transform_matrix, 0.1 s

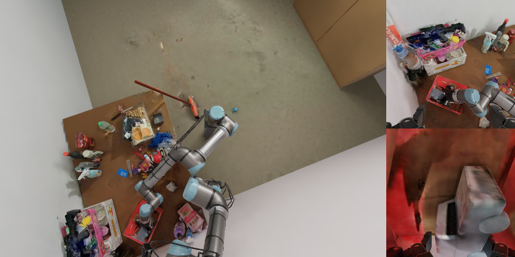R 515 609 843, 15 63 -76, -93 34 10, 73. L 370 529 1496, 46 0 -89, 1 -100 0, 87. Camera 162 122 2456, 1 -19 -98, -100 -5 0
right matrix: -0.323 -0.934 0.150 0.515 -0.696 0.342 0.631 0.609 -0.641 0.100 -0.761 0.843; gripper: 0.073
left matrix: 0.885 0.005 0.465 0.370 0.005 -1.000 0.001 0.529 0.465 0.002 -0.885 1.496; gripper: 0.087

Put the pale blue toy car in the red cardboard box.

right matrix: -0.323 -0.934 0.150 0.514 -0.698 0.343 0.629 0.602 -0.639 0.098 -0.763 0.871
left gripper: 0.088
